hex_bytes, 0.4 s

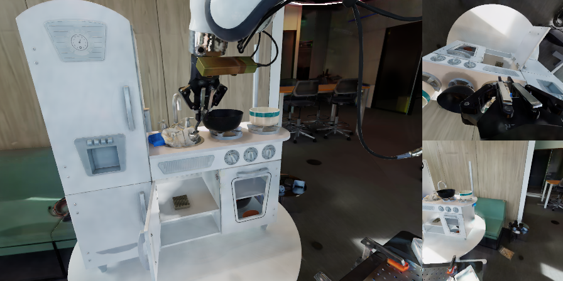R -30 122 591, -12 96 26, -88 2 -47, 20. Camera 518, -1 31 95, 100 3 0

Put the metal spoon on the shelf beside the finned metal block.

9ED8948B986C691893FFF
